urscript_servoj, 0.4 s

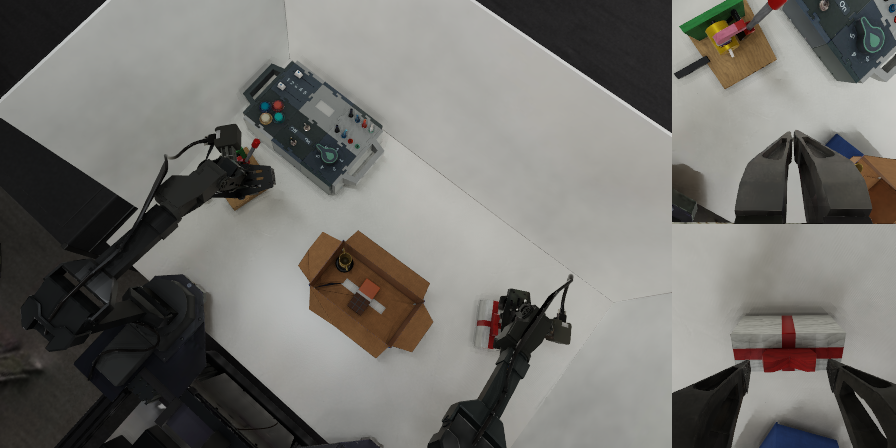R joints -6 32 -5 -2 62 59, 474 -336 99, 0 -1 -100, -88 -47 1, 66. L joints 0 -14 29 -1 60 -45, 331 295 253, 26 0 -97, 68 -71 18, 0. Camera 205 -39 1269, 17 13 -98, 64 -77 1
servoj([-0.1028, 0.5605, -0.0797, -0.0319, 1.0795, 1.0224]) # right
rq_move(3) # right
servoj([0.0054, -0.2459, 0.4980, -0.0127, 1.0486, -0.7829]) # left
rq_move(255) # left

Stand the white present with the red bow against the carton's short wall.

servoj([-0.0980, 0.5860, -0.0658, -0.0353, 1.0414, 1.0271]) # right
rq_move(1) # right
rq_move(253) # left
